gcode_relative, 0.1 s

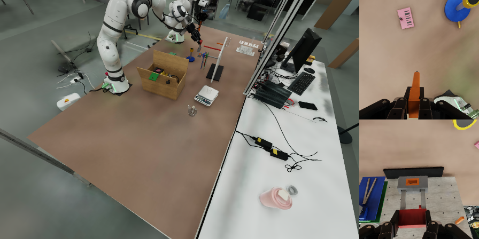R 420 138 249, 73 9 -68, -12 99 0, 45. L 287 440 278, -11 7 -99, -67 -74 2, 15. Camera 847 -1159 868, -23 55 -81, 88 47 7

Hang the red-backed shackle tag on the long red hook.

T1 G91 G1 X0.0 Y0.0 Z0.0 A0.0 B0.0 C0.0 S4.7
T2 G91 G1 X0.0 Y0.0 Z0.0 A0.0 B0.0 C0.0 S0.0
